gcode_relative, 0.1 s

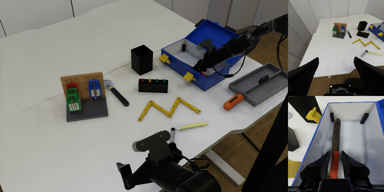R 470 -235 41, 63 26 -73, 27 -96 -11, 31. L 102 313 228, 85 2 -53, -1 -100 -7, 100. Camera -230 524 803, 61 -41 -68, -56 -83 0

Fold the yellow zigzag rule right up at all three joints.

T1 G91 G1 X-0.3 Y1.1 Z15.7 A1.8 B-1.9 C-0.2 S30.0
